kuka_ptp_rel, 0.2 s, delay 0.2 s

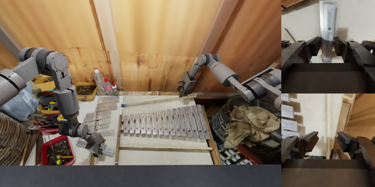R joints 153 -75 -114 -18 42 73 -91, 725 -306 101, 8 10 -99, 98 15 9, 49. L joints 4 93 77 -106 -12 25 -84, 327 247 27, 2 0 -100, -97 25 -2, 33. Torso joints 39. Base. Camera 107 1 931, 59 0 -81, 0 -100 0

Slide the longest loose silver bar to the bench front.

L: PTP_REL {A1 0.20, A2 1.18, A3 0.43, A4 -0.94, A5 1.21, A6 0.92, A7 1.05}
L: GRIP(0.0)
